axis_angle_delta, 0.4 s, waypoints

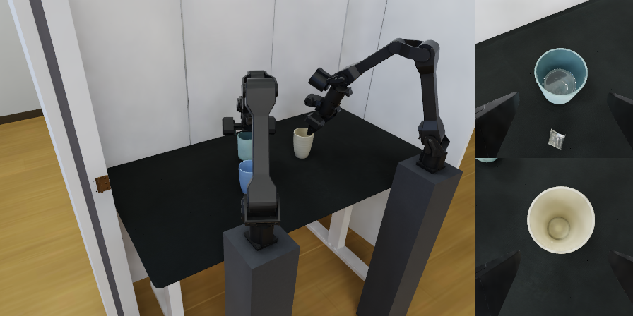R 375 -160 136, 33 16 -93, 41 -91 -1, 85. L 463 86 141, 57 -29 -77, -46 -89 -1, 86. Camera -555 718 799, 73 -42 -54, -50 -87 0

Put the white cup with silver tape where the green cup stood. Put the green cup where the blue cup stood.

right position: 0.3 0.1 -0.3; rotation: 0.41 -0.91 0.00 7.3; gripper: 8.6
left gripper: 8.6
